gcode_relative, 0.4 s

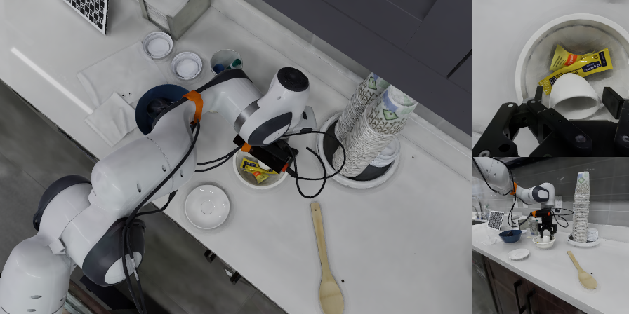R 682 -107 50, -20 -4 -98, -2 100 -3, 77. Camera 344 -266 1192, 24 19 -95, 61 -79 0

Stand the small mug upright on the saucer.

G91 G1 X-0.2 Y0.6 Z-0.8 A-0.1 B0.3 C0.0 S76.5
